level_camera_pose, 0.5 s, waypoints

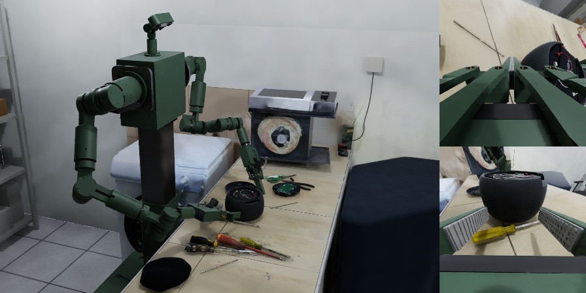R 45 868 1615, 63 34 69, 74 0 -68, 85. L 182 854 1765, 28 71 -65, -58 -42 -70, 0. Camera 920, 0 34 94, 100 0 0
R511717654563534569574500432085 L545714691528571435442458430000

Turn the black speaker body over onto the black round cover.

R512717655563534569574500432085 L545714690
